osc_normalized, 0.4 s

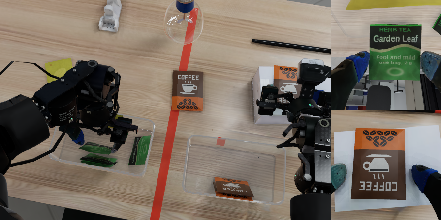R 404 -241 90, 67 6 -74, 8 -100 0, 84. L 218 142 67, -39 1 -92, -3 -100 0, 64. Camera 53 -32 911, 30 6 -95, 18 -98 0

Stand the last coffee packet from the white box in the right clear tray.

[-0.001, -0.001, -0.012, 0.000, 0.000, 0.000, -0.82, -0.051, 0.001, -0.094, 0.004, 0.077, 0.035, -0.25]
